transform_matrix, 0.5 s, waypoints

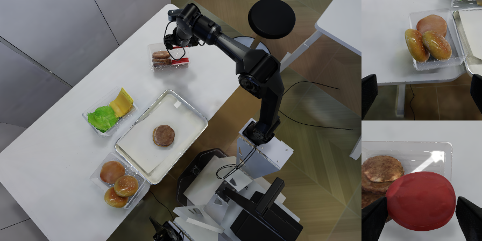R 491 -309 141, 32 -16 -94, -58 -81 -6, 75. L 95 289 168, 80 3 -61, 0 -100 -6, 100. Camera 161 42 759, 16 -18 -97, -73 -68 1
right matrix: 0.748 -0.584 0.317 0.491 -0.566 -0.810 -0.156 -0.309 0.347 -0.063 -0.936 0.141; gripper: 0.075
left matrix: 0.606 -0.004 0.795 0.095 -0.047 -0.998 0.031 0.289 0.794 -0.056 -0.606 0.168; gripper: 0.100

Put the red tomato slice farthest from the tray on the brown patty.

right matrix: 0.795 -0.185 0.577 0.404 -0.241 -0.970 0.021 -0.222 0.556 -0.156 -0.816 0.150; gripper: 0.070
